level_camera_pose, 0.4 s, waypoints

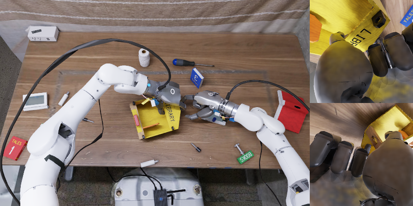R 131 957 412, -68 71 -20, 28 0 -96, 42, tips -37 -140 235, -36 -189 235, -14 -149 134, 6 -152 126, 27 -156 120. L 67 930 412, 0 100 8, 95 -3 30, 63, tips -49 132 235, -52 207 234, -9 137 133, 10 139 129, 36 142 125. Camera 1037, 0 90 43, 100 0 0
R533739353432571480528500404042t500500500i500500500m500500500r500500500l500500500 L517733353500600508595497530063t500500500i500500500m500500500r500500500l500500500

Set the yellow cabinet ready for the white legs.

R532739356432571480528500404041 L516733355501600507595497530020
